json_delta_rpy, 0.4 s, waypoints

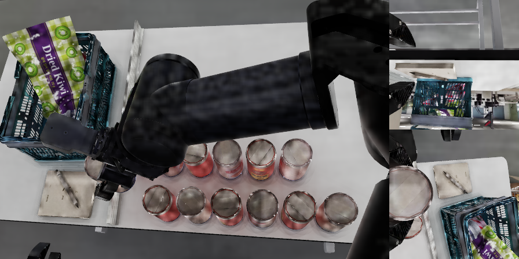R 334 82 210, 13 52 -84, 97 -24 0, 64. L 183 289 32, 95 -4 -31, 31 -2 95, 54. Camera 145 -206 866, 38 16 -91, 3 -99 -16

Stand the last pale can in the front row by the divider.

{"right": {"position": {"x": -36.3, "y": 0.6, "z": -48.3}, "rotation": {"roll": -0.3, "pitch": 0.5, "yaw": 10.2}, "grip": 0.48}, "left": {"position": {"x": -0.2, "y": 0.0, "z": -0.2}, "rotation": {"roll": 0.0, "pitch": -0.1, "yaw": 0.0}, "grip": 0.55}}
